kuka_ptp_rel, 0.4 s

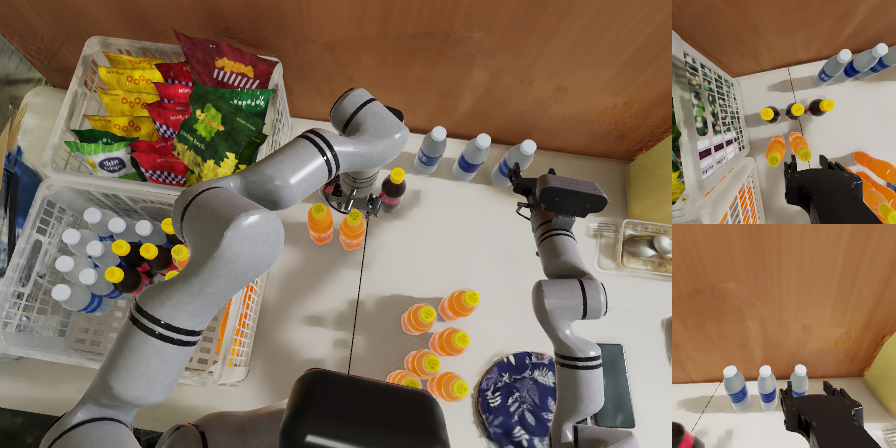R joints 20 108 -89 -92 -167 -50 197, 547 -291 198, 85 -1 -53, -1 -100 0, 63. L joints 68 92 10 34 34 74 -207, 410 37 216, 3 0 -100, -17 -99 -1, 49. Camera 127 21 1008, 30 5 -95, 18 -98 0

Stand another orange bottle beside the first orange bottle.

R: GRIP(64.2)
L: PTP_REL {A1 -3.31, A2 -2.88, A3 -0.88, A4 -2.89, A5 -0.99, A6 6.85, A7 1.08}
L: GRIP(50.0)
